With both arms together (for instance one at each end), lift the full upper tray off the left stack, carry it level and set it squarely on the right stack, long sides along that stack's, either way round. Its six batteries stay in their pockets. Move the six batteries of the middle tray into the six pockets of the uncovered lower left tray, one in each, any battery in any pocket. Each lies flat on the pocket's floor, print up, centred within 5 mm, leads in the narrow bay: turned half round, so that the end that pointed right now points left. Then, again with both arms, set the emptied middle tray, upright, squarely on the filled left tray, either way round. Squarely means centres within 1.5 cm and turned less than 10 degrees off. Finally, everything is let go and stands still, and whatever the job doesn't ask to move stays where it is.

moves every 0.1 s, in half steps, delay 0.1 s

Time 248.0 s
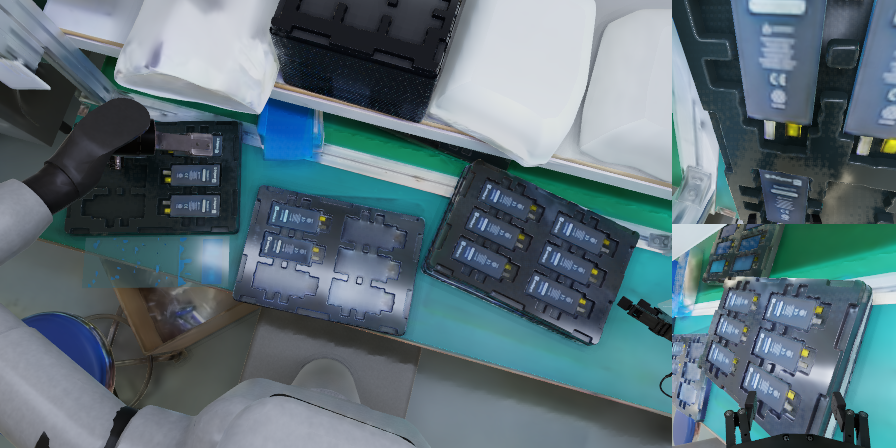C579 R629720254451562562577564497071e620627170 L390740331456587523500526403053e382646256

L526474488489526499500
L549478475480550496500
L568484463474568496500
L585488449469586495500
L600488443467600495500
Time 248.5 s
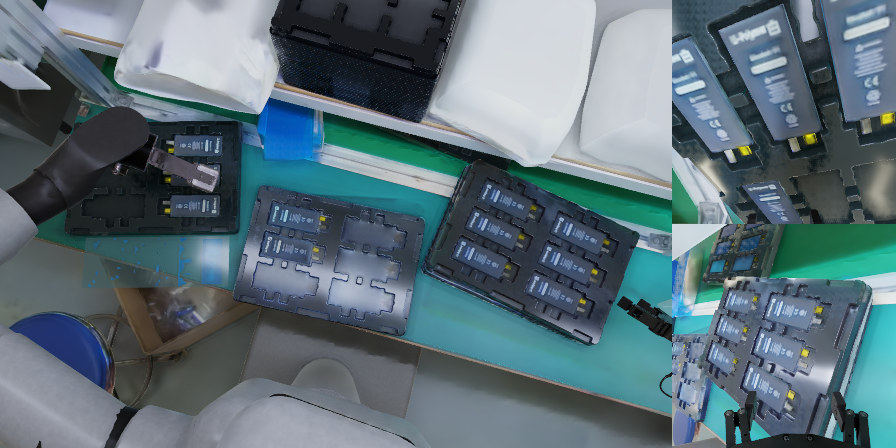C579 R629720254451562562577564497071e620627170 L402736324468592524459509409053e379642252

L603488439472606496500
L607490440475610493500
L607494438481610491500
L607494438485610492500
L606498436489612491500
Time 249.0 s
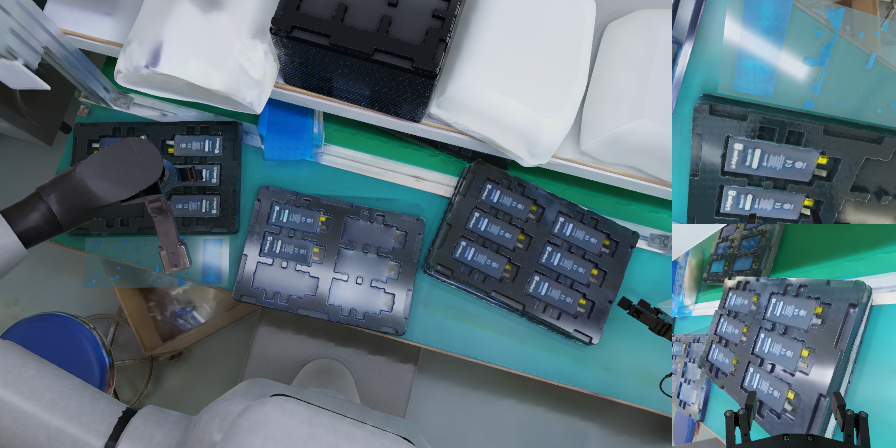C579 R629720254451562562577564497071e620627170 L429735309495598520401499484053e377640249

L610500437494614487500e504518505
L609504433498614486500e507526508
L610510429499612484500
L609512427503610482500
L612512428508614479500
